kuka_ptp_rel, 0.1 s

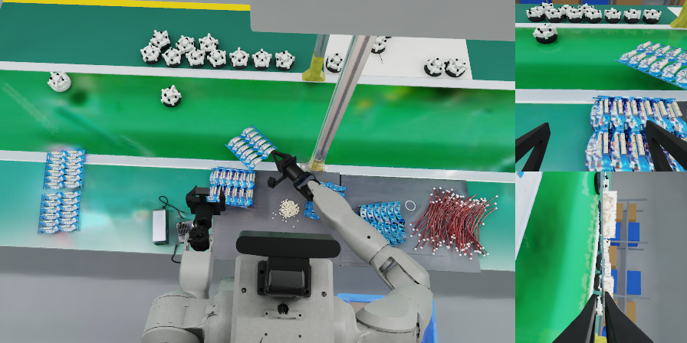R joints -19 -32 52 87 55 1 -4, 611 15 95, 72 68 -16, 12 11 99, 8. L joints -32 4 2 -126 5 27 -1, 438 247 145, 92 0 -39, 1 -100 0, 89. Camera 41 45 1424, 35 2 -94, 5 -100 0

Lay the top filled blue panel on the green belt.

R: PTP_REL {A1 0.36, A2 1.40, A3 -0.76, A4 -0.07, A5 0.58, A6 -5.36, A7 1.91}
R: GRIP(0.0)
L: GRIP(88.7)
